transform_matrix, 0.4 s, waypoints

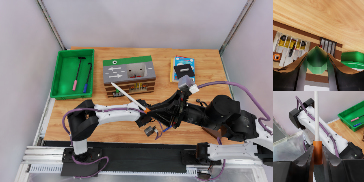R 61 -24 454, 27 96 0, 92 -26 -29, 16. L 232 31 95, 45 9 -89, -54 82 -19, 31. Camera -164 19 960, 51 1 -86, 2 -100 0
right matrix: 0.280 0.921 0.272 0.061 -0.077 -0.261 0.962 -0.024 0.957 -0.290 -0.002 0.454; gripper: 0.016
left matrix: -0.712 -0.540 0.449 0.232 -0.565 0.820 0.090 0.031 -0.417 -0.189 -0.889 0.095; gripper: 0.031

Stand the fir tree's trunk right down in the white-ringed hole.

right matrix: 0.283 0.920 0.272 0.061 -0.073 -0.263 0.962 -0.024 0.956 -0.292 -0.007 0.453; gripper: 0.000
left matrix: -0.280 -0.701 0.656 0.249 -0.926 0.377 0.008 0.055 -0.252 -0.605 -0.755 0.187; gripper: 0.000
